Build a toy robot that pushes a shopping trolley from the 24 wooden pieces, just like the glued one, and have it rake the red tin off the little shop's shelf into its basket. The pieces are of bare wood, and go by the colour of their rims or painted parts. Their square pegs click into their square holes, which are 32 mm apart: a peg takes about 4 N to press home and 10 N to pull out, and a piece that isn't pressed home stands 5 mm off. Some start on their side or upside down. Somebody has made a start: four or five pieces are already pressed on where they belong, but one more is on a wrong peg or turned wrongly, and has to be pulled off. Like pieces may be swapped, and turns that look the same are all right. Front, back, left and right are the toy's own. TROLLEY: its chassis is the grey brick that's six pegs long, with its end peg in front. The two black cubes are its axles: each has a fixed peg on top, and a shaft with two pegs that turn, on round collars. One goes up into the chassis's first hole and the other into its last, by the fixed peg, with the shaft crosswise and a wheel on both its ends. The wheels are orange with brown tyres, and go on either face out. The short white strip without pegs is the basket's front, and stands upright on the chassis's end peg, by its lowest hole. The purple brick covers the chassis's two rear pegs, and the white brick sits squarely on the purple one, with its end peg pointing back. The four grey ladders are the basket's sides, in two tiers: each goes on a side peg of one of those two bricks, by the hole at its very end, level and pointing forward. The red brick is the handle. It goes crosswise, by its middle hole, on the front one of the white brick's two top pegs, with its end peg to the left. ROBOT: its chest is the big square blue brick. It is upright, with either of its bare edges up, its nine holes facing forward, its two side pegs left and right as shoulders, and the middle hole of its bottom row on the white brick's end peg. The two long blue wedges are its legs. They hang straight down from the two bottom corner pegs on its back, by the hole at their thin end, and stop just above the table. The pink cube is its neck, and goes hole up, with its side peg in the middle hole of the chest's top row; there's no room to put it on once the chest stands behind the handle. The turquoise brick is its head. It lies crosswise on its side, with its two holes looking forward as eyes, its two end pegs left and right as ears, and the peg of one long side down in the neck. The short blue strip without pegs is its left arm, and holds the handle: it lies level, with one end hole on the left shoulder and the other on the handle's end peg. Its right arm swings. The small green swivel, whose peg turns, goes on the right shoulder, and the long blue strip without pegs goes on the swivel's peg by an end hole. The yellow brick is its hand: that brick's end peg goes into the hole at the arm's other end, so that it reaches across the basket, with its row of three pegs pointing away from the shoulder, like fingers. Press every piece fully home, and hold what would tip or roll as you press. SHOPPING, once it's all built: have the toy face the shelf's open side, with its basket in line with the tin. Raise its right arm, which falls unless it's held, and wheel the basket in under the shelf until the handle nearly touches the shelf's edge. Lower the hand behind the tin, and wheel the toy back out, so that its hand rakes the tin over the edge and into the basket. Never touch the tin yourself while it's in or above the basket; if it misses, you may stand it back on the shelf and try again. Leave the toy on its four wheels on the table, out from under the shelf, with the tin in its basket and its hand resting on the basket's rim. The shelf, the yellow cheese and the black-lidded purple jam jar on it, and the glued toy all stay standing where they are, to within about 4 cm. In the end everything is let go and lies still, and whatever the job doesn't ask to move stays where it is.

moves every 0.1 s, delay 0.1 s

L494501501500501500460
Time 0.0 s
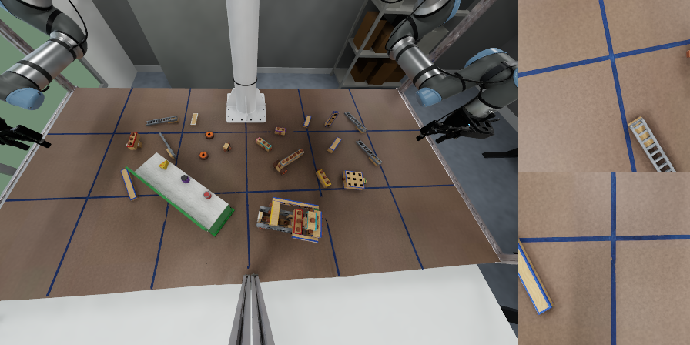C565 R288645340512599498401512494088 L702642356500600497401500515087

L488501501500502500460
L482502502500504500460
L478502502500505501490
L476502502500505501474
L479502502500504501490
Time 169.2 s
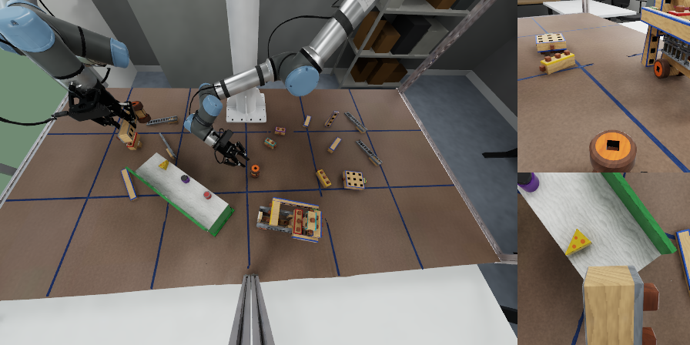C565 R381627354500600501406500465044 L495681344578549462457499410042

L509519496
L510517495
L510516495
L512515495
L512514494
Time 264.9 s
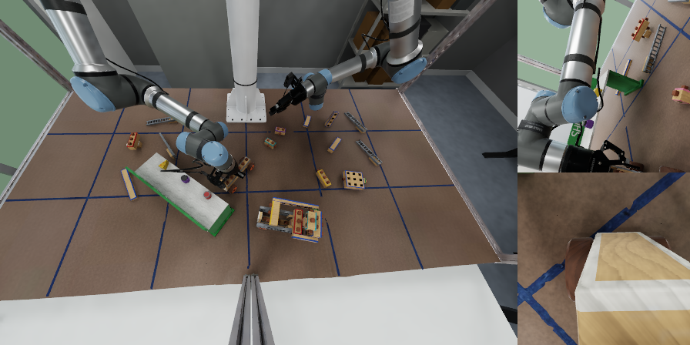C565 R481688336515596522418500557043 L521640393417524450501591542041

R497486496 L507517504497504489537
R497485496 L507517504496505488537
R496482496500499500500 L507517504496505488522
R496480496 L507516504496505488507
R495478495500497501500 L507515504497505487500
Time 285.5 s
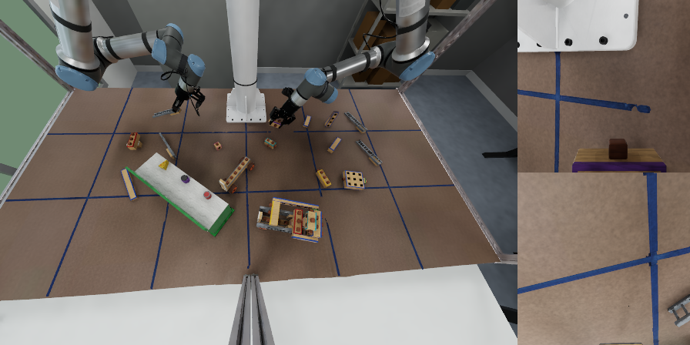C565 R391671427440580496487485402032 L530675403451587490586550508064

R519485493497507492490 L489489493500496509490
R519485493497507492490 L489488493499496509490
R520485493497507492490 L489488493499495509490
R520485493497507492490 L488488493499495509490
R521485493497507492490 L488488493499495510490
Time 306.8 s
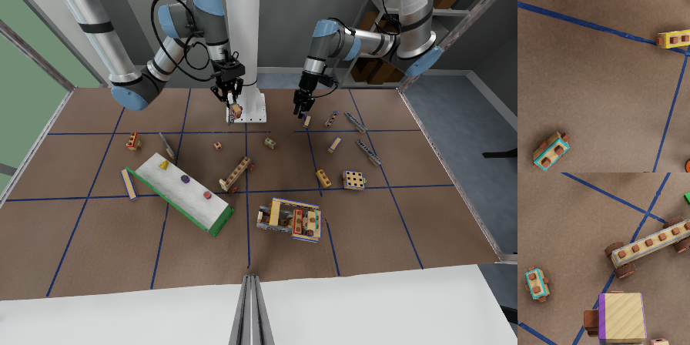C565 R478628389512597481416500446032 L555641389489590459523462410046

L520502502504509488500
L520502502505509488500
L521502502506509488500
L522503502506510488500
L521503503506510488500
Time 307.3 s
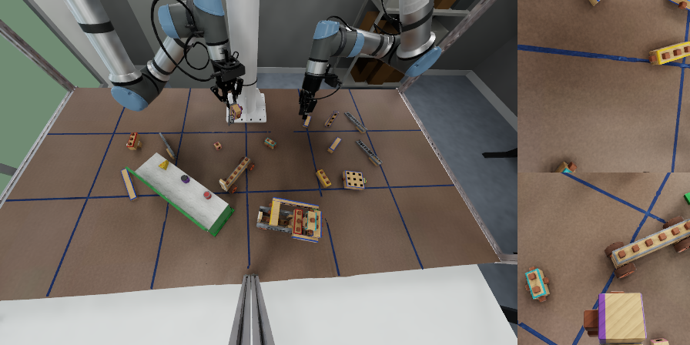C565 R478628389512597481416500446032 L562642389498593464509464407046

L522503503507510489500
L522503503507510489500
L523503503508510489500
L523503502508510489500
L524503502508510489500
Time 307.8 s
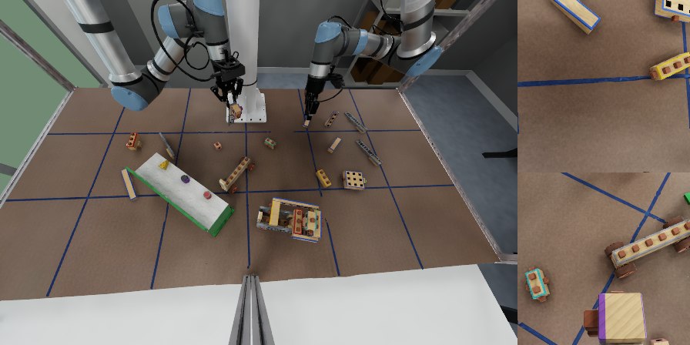C565 R478628389512597481416500446032 L569643389506595470495470405046

L524503502509509490500
L524504502509509490500
L525504503509509490500
L519503502507508493500
L519503502508508493500
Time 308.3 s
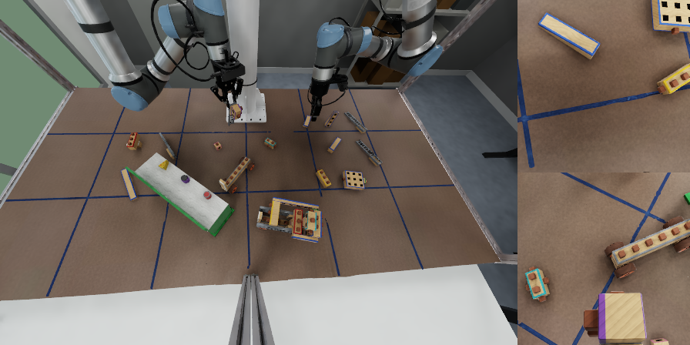C565 R478628389512597481416500446032 L576644390514596478483480404046

L520503502508508494500
L521504502509508493500
L523504503510508493500
L520504502509507494500
L520503502509507495500
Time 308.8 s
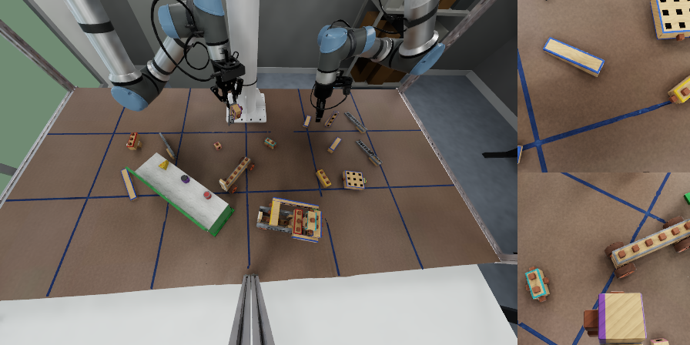C565 R478628389512597481416500446032 L582645390520597485474490404046

L521503502509507495500
L522504502510508495500
L523504503510508495500
L522504503510508495500
L523504503510507496500
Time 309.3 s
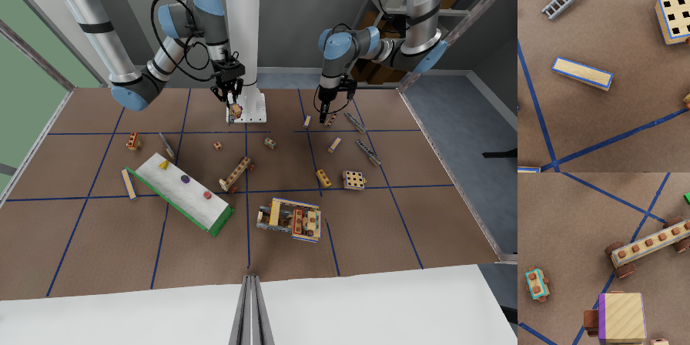C565 R478628389512597481416500446032 L589646391524597492466501406046

L523504502510507496500
L524504502511507497500
L524504502511507497500
L524504503511507497500
L525504503511507498500
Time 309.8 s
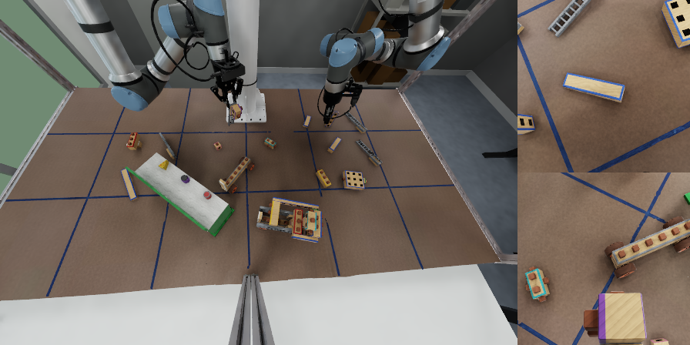C565 R478628389512597481416500446032 L597648391528596501459513410046

L525504503511507499500
L525504503511507499500
L525504503511507499500
L525504502511507499500
L520504502510505500500
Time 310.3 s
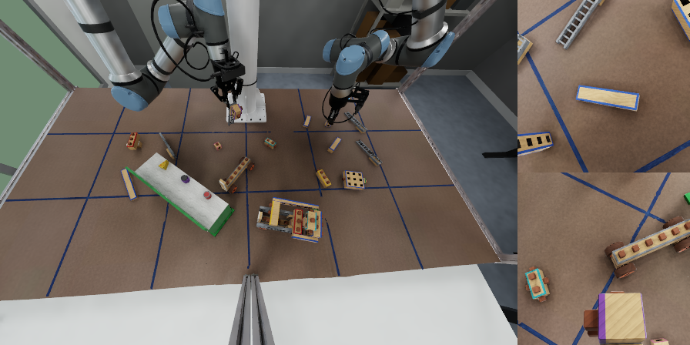C565 R478628389512597481416500446032 L603649392529595509453523415046

L520504502510505500500
L521504502510505501500
L522504502510505501500
L523504502510505502500
L524504503510505502500
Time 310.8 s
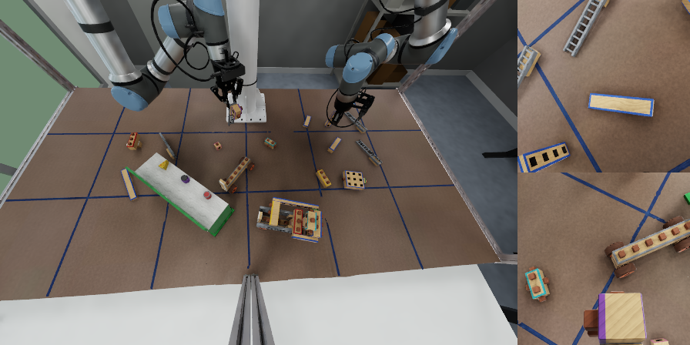C565 R478628389512597481416500446032 L610650392530594517448531420046

L522504503509505502500
L522504503509505502500
L523504502509505503500
L523504502510505503500
L524504502510505504500
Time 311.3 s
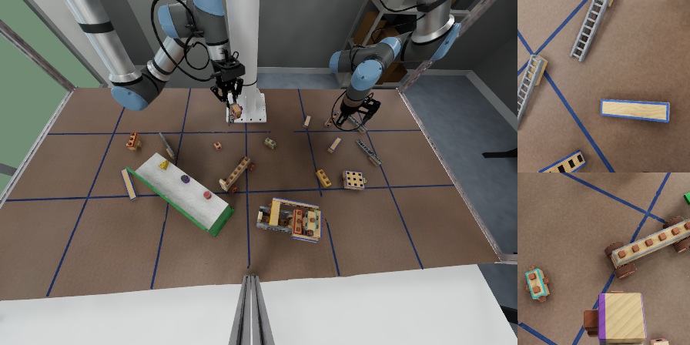C565 R478628389512597481416500446032 L617651392529592525444537426046

L524504502510505504500
L524504503510504504500
L519503502507503503500
L519503502507503504500
L519503502507503504500
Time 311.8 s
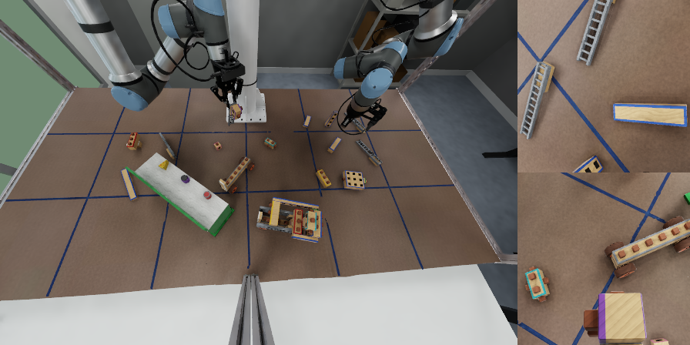C565 R478628389512597481416500446032 L623652393527591532439542433046

L521504502507503505500
L522504502508503506500
L523504502508504506500
L524504502508504506500
L520503502507503505500
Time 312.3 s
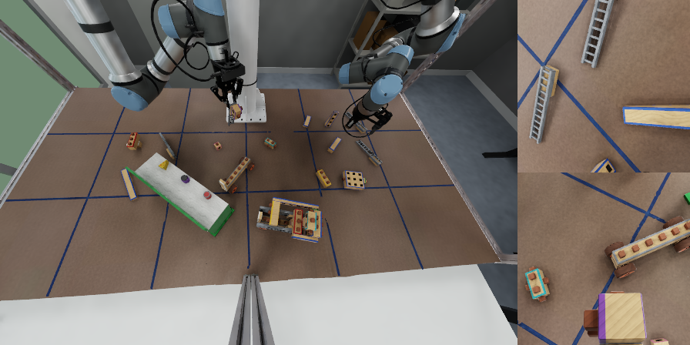C565 R478628389512597481416500446032 L630653393524589538434544438046

L520503502506503505500
L521504502506503506500
L522504502506503506500
L523504502507503507500
L523504502507503507500
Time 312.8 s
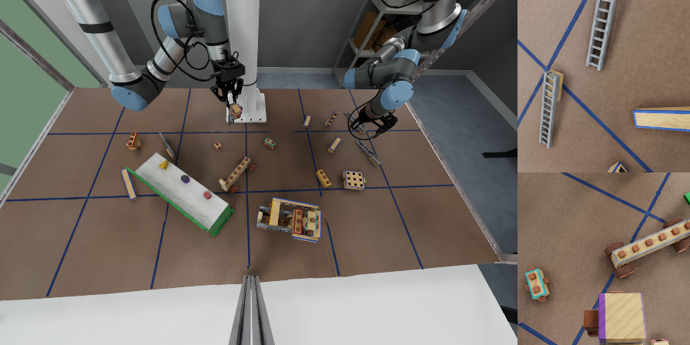C565 R478628389512597481416500446032 L636654393520588543430544444046

L524504502507503507500
L522504502506502507500
L522504502505502507500
L522504502505502508500
L523504502505502508500
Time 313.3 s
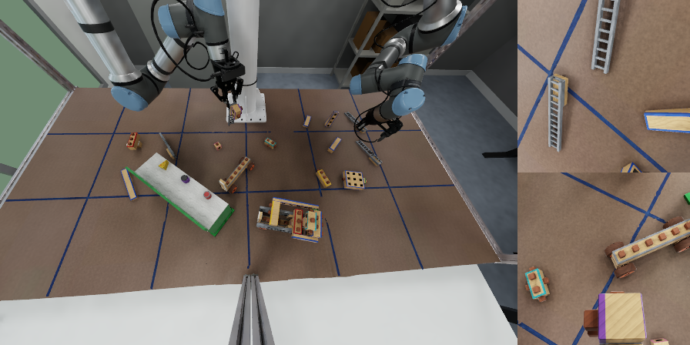C565 R478628389512597481416500446032 L643655393515586548425542448046

L524504502505502508500
L524504502505502508500
L524504502505502508500
L524504502504502508500
L523504502504502509500
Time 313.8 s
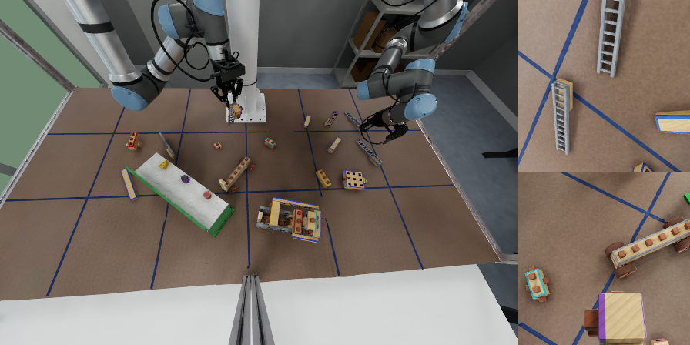C565 R478628389512597481416500446032 L650656394509584553421538452046

L523504502503502509500
L523504502503502509500
L524504502503501509500
L524504502503501509500
L524504502503501509500
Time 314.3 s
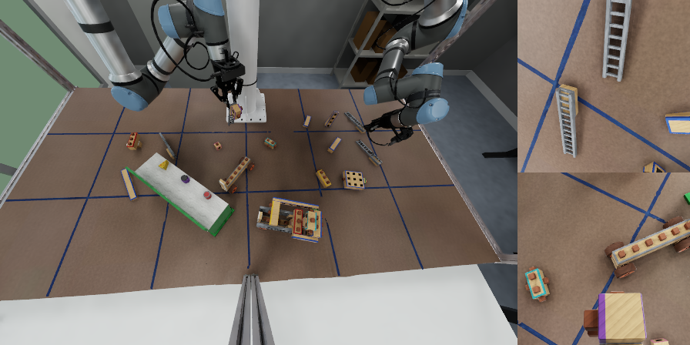C565 R478628389512597481416500446032 L658658394503583555417533455046

L524504502503501508500
L519504502502501507500
L519504502501501507500
L519503501501501507500
L521504501501501507500
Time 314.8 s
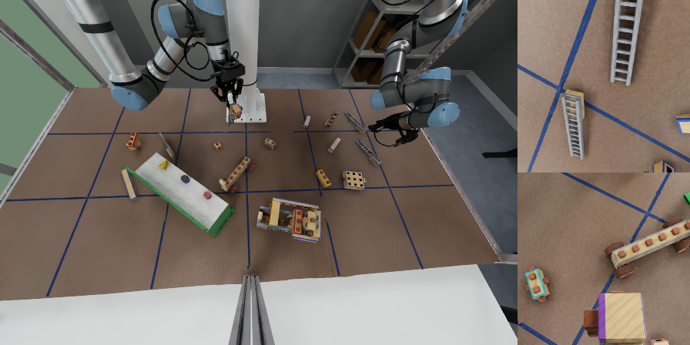C565 R478628389512597481416500446032 L664659395497582557414527457046

L522504502501501508500
L523504502501501508500
L523504502501501508500
L523504501501501508500
L521504501501501508500
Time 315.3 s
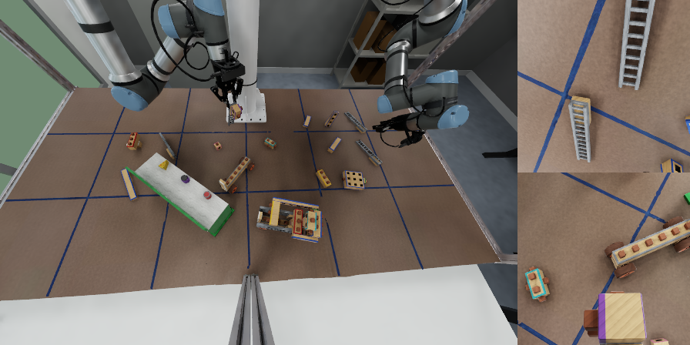C565 R478628389512597481416500446032 L671660395491581559412521458046

L521504501500501508500
L521504501500500508500
L522504501499500508500
L522503501499500507500
L522503501499500507500
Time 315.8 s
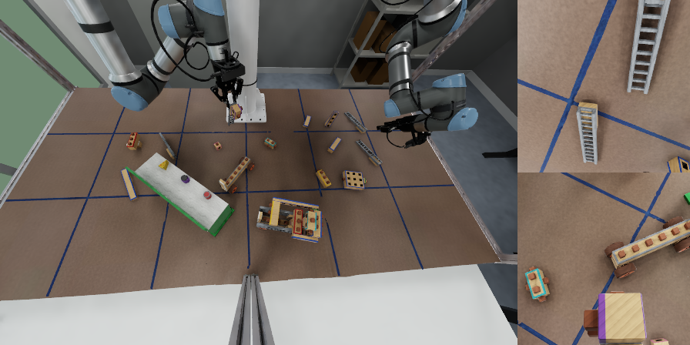C565 R478628389512597481416500446032 L678661395485579559410514458046

L520503501499501507500
L518503501500501506500
L517503500500501506500
L515503500500500505500
L513502500500500504500
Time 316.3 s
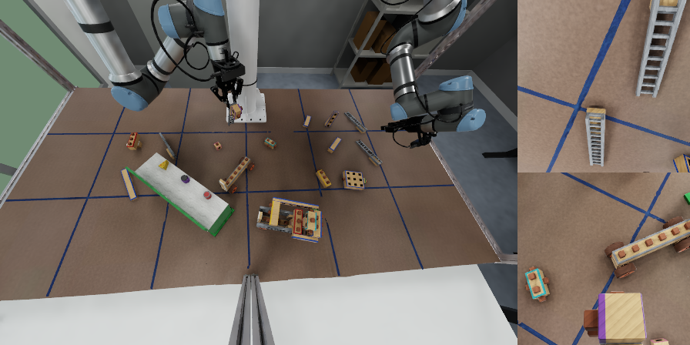C565 R478628389512597481416500446032 L684662396480579559409508459046

L511502500499500504500
L510502500499500503500
L509502500499500503500
L509502500
L508501500
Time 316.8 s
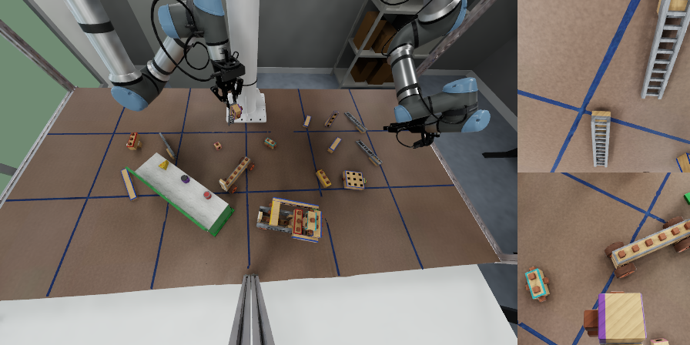C565 R478628389512597481416500446032 L687662396478578558409505459046

L507501500499500502500
L506501500
L506501500499500502500
L505501500
L505501499500500502500
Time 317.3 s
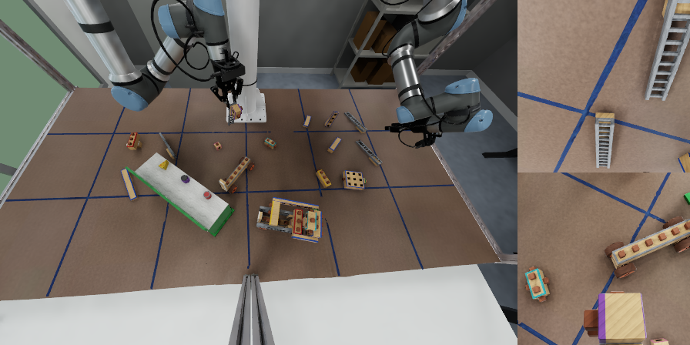C565 R478628389512597481416500446032 L689663396476578558409503459046

L504501499
L504501499
L504501500500500502500
L504501500
L504501500
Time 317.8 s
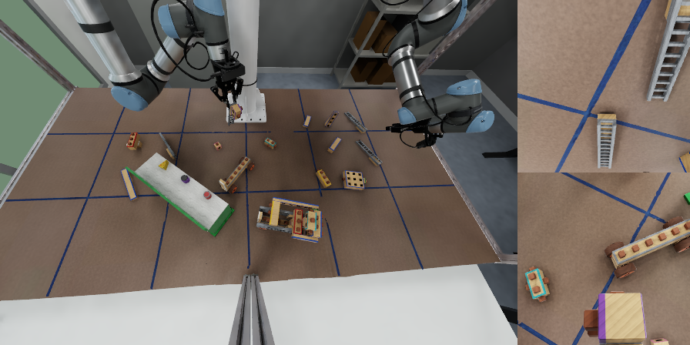C565 R478628389512597481416500446032 L691663396475578558409502459046

L503501500
L503501500499500501500
L503501500
L503501500499500502500
L503501500
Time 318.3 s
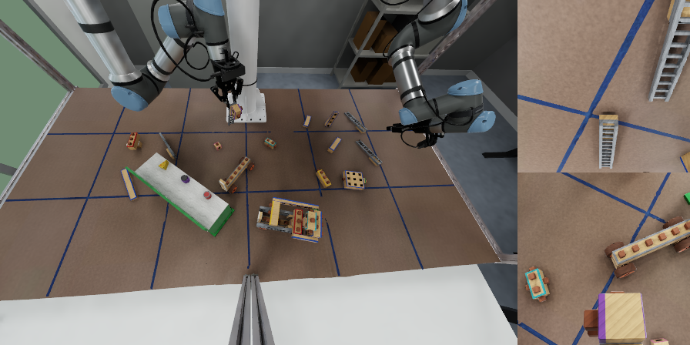C565 R478628389512597481416500446032 L692663396474578558409500459046

L502501500
hold
hold
hold
hold
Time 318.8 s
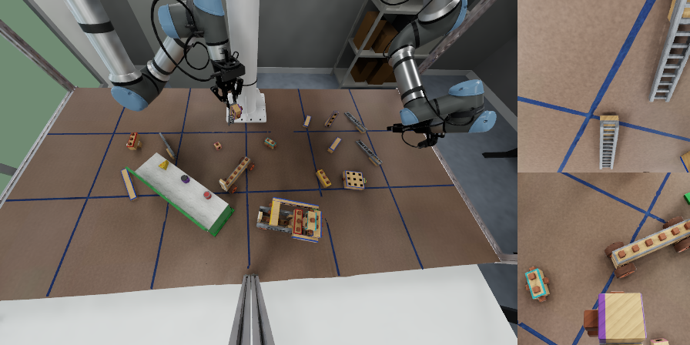C565 R478628389512597481416500446032 L692663396473577557409499459046

hold
L498504503
L497509507
L496513511
L494517513
L494517514
L493518514
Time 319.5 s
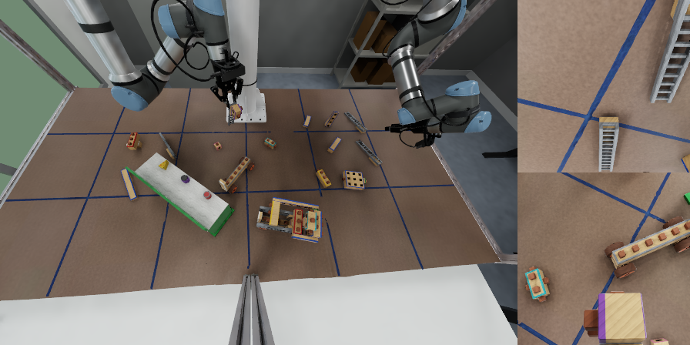C565 R478628389512597481416500446032 L691667398473577557409499459046

L493518515
L493519515
L493519515500501499500
L493519515
L493519515
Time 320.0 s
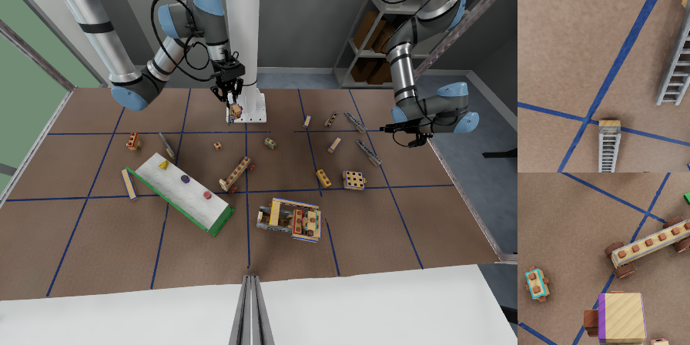C565 R478628389512597481416500446032 L689672403473578557409499459046

L493519515
L494515512
L494516513
L494516513
L494517514
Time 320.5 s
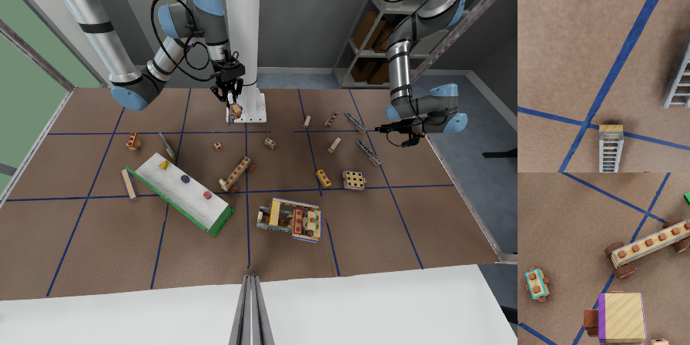C565 R478628389512597481416500446032 L688677407474578557409500459046

L494518514
L493518515
L493519515
L493519515
L495515513
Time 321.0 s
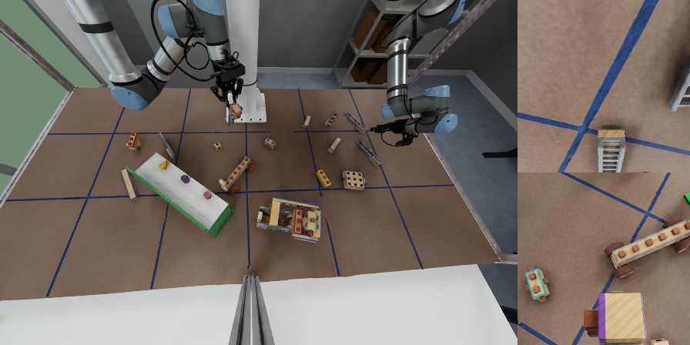C565 R478628389512597481416500446032 L686683410474578557409499459046

L495515512
L496514512
L496515512
L496514512
L496514511
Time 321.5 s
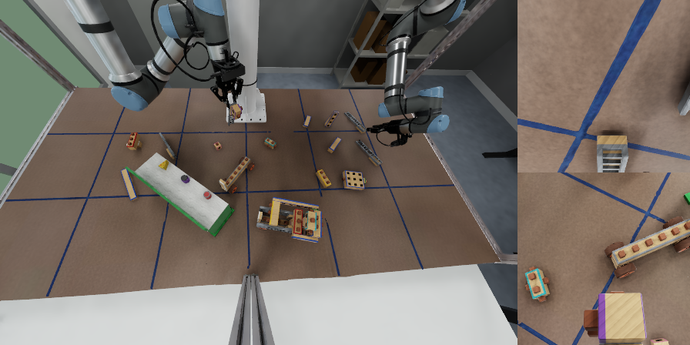C565 R478628389512597481416500446032 L684688414474578557409499459046

L496513510
L497511510500501500500
L498508508
L498508507
L498507506
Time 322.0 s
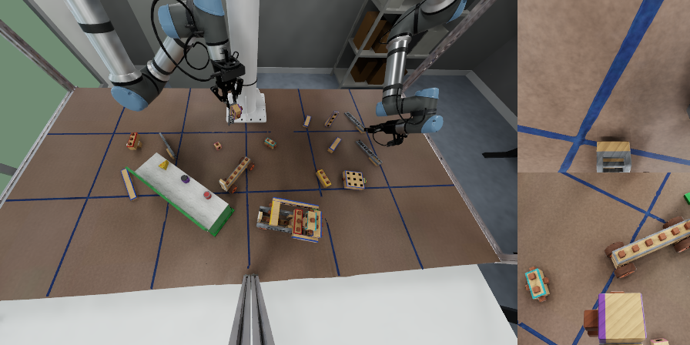C565 R478628389512597481416500446032 L683691416474578557408499460046

L498507506
L498507506
L498507506
L498506506
L499506506
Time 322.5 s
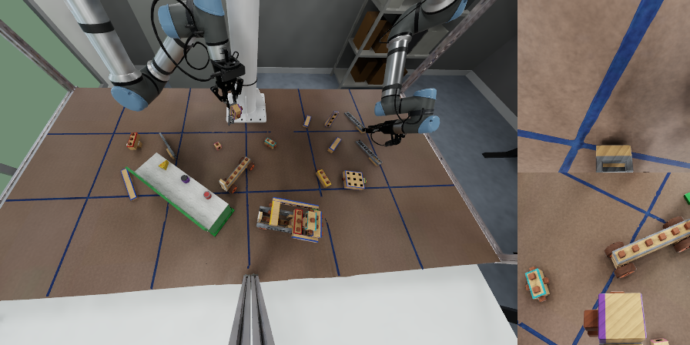C565 R478628389512597481416500446032 L682692418474578557408499460046

L499505505
L499505505
L499504504
L499503504
L499503504
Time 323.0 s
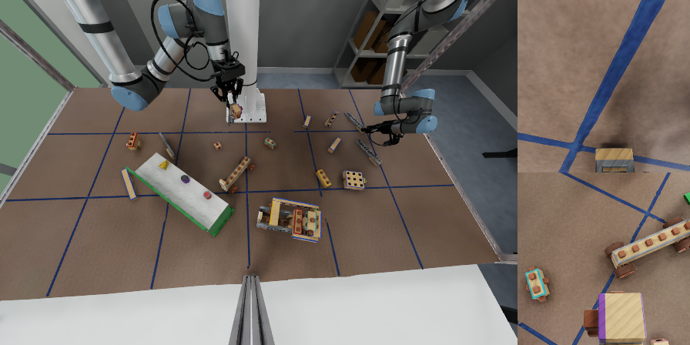C565 R478628389512597481416500446032 L682694419474578557408499460046

L500503504
L500503504
L500504503
L499504503
L499504503
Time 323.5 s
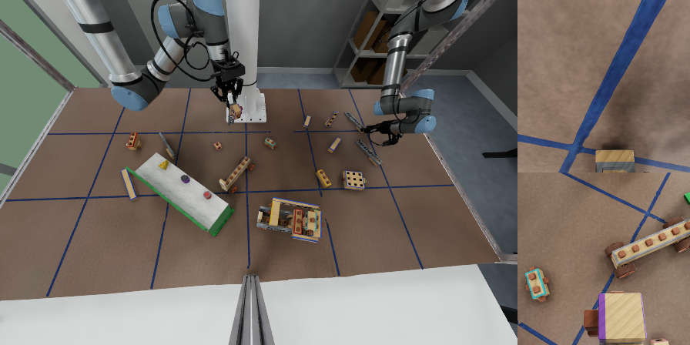C565 R478628389512597481416500446032 L682695419474578557408499460046

L499503504
L499503504
L500503504
L500502503
L500502502
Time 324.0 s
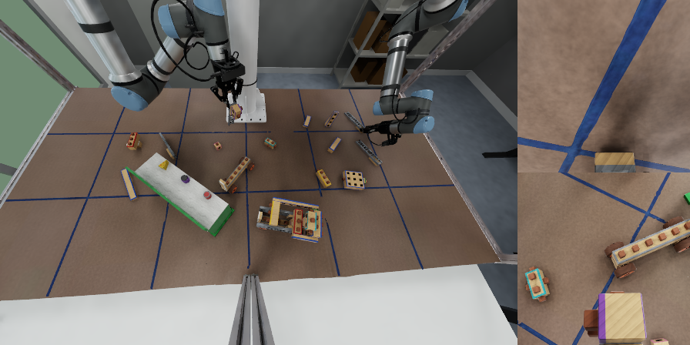C565 R478628389512597481416500446032 L681696420474578557408499460046

L500501502500500500460
L500501502500500500460
L500500502500500500460
hold
L501500501500500500468
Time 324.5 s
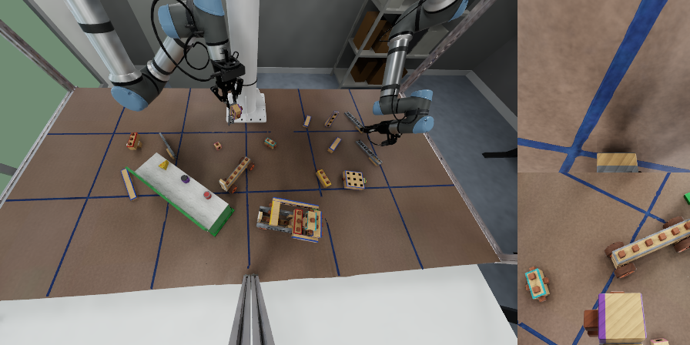C565 R478628389512597481416500446032 L681696420474578557408499460032

L500500500500500500468
L500500499500500500468
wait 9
R504501495501495499490 L500494501
R508502491502491498490 L500489501
R512503487503487497490 L500484500
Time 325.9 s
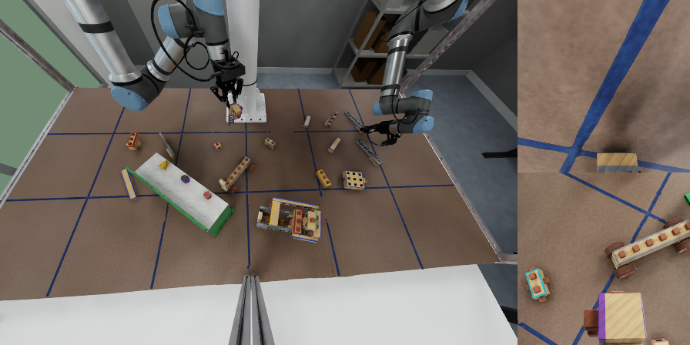C565 R478628388513597481417500444032 L681695420474578557408499460032

R511503488503488497490 L501485501
R510502489503488497490 L502483499499502500490
R509502491502489497490 L502482498497504501490
R508501491502489498490 L502480496496506502490
R508501492502488498490 L503478495495507502490
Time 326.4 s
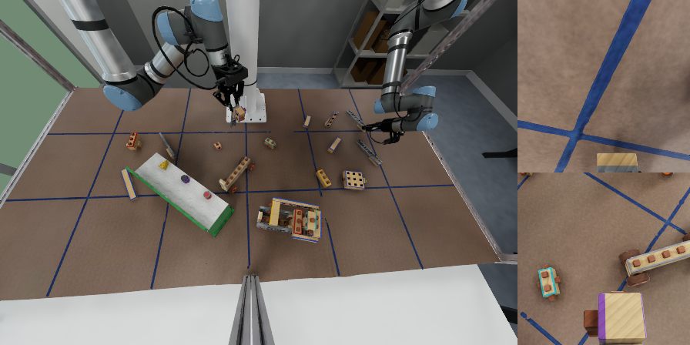C565 R482628385518597486425504434032 L681690420475578557408498462032

R507501492503488498490 L503477495495507503490
R506501493502491498490 L503481496496506502490
R505502494502491498490 L500482495496507503490
R505502494502490498490 L498482493495507503490
R506502493502489498490 L496481491494509504490
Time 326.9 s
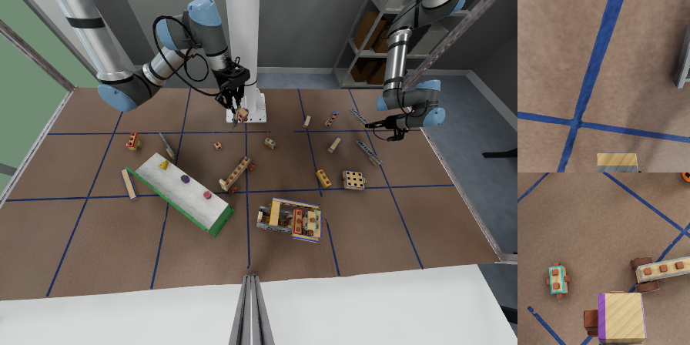C565 R483629383521597490432507427032 L682684418476580555405494468032

R506502493503489497490 L495480490493509504490
R506501493503488497490 L495480490493510504490
R506501493503488497490 L493480489493510504490
R506501493503488497490 L491481489493510504490
R506501493503488497490 L489482489493510505490
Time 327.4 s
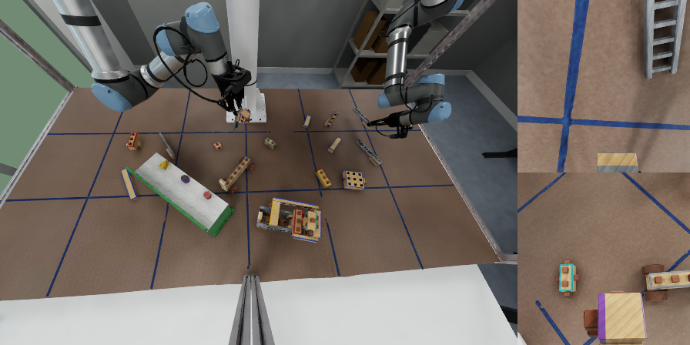C565 R485629381525597496442512419032 L680679415478583551403487478032

R506501493503488498490 L488482489493510505490
R506502493503488498490 L488483489493510505490
R506501493502488498490 L487484489493510505490
R507501493502488497490 L485484489492510505490
R507500493502488497490 L484485489492510505490
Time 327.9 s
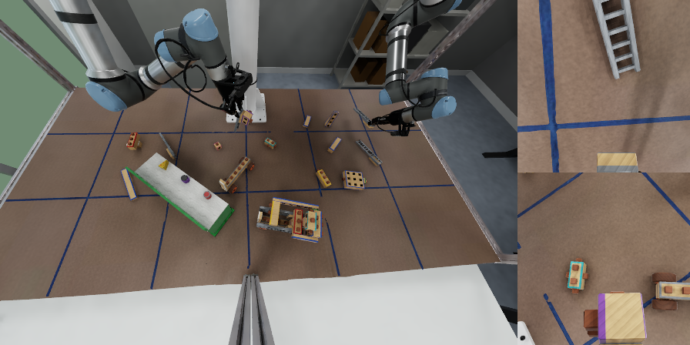C565 R487630379527596502453515413032 L676673411478585547402481489032

R507500494502489497490 L483485488492510505490
R507500494503489497490 L483486488493509504490
R505500495502491498490 L486488490494508504490
R505500495502491498490 L486489491494507504490
R505501494502490498490 L485489491494507504490
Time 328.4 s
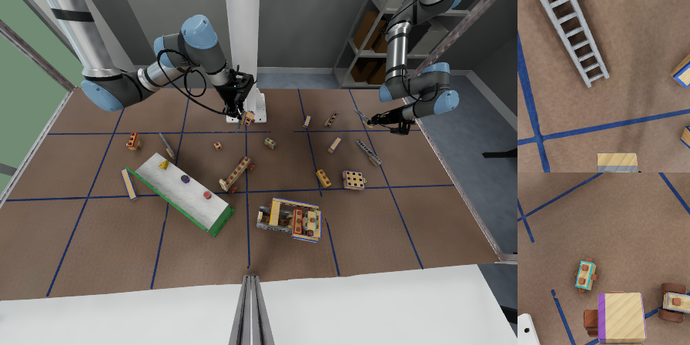C565 R489630377529595508463518409032 L671669408478588543403476500032

R506501494502490498490 L483489491494508504490
R506501493502489497490 L481489490493508505490
R506500493503489497490 L480489490493508505490
R506500494502490497490 L481490491494508505490
R506500494502491498490 L480490491494508505490
